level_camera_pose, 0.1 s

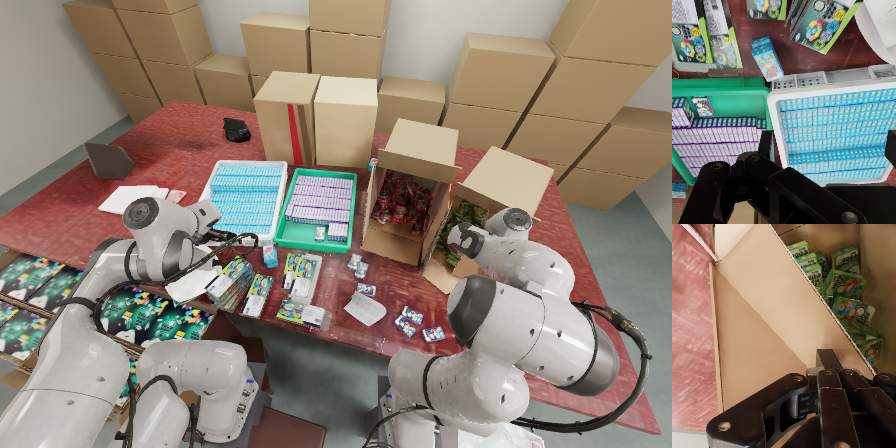R 582 805 593, 26 86 43, -52 -25 82, 0. L -363 684 499, 2 88 47, -99 -3 11, 88. Camera 1078, 2 77 64, 100 -2 0
R645701398526586543448475582000 L409671375502588547401497511088

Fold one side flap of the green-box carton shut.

R647702402526587541450476583000
